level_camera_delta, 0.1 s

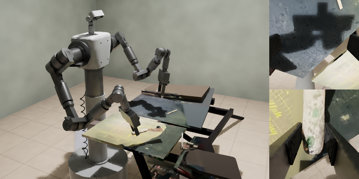R 8 795 1406, 31 94 15, 45 -1 -89, 29. L 209 721 1915, -13 99 -8, 14 -6 -99, 94. Camera 876, 0 34 94, 100 0 0

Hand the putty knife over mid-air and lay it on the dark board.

R500500500500500500471 L478483464503491503500
